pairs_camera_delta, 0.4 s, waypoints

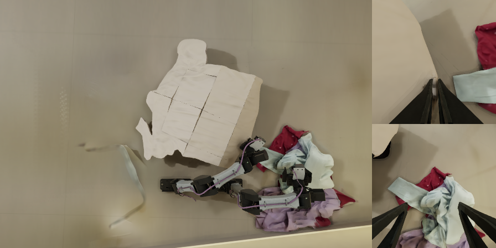R 595 248 1297, 18 -60 78, 96 -6 -27, 90. L 387 98 1419, 26 -58 77, 80 57 16, 9. Camera 1573, 2 -4 -100

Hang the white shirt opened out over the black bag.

R: position x=+0 y=+0 z=+0 rotation rx=+0.0 ry=+0.0 rz=+0.0 | L: position x=+9 y=+1 z=+19 rotation rx=-0.8 ry=+0.2 rz=-0.4 grip=-9
